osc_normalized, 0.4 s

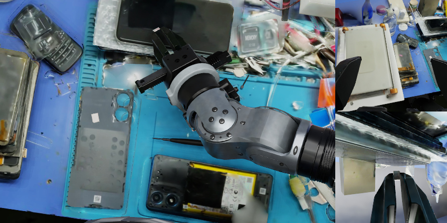R 316 -1 73, 71 42 -57, -50 87 1, 6. L 150 288 272, 77 -27 -58, -32 -95 2, 82. Camera 147 -5 860, 9 -1 -100, 2 -100 1

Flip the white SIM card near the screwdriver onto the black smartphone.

[0.001, -0.004, -0.003, 0.000, 0.000, 0.000, 0.93, 0.000, 0.000, 0.000, 0.000, 0.000, 0.000, -1.00]
